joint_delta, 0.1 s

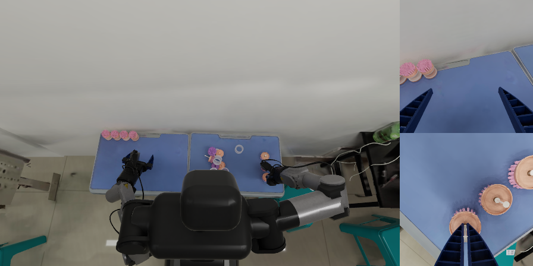R joints -39 -87 90 -98 98 -19 65, 233 -411 54, 14 15 -98, 75 -66 1, 4. L joints 23 9 24 -122 -125 -54 -43, 342 323 183, 80 -19 -56, -24 -97 -1, 102. Camera 19 -4 1364, 36 0 -93, -1 -100 -1

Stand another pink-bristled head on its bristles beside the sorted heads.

R531510466511500492489496
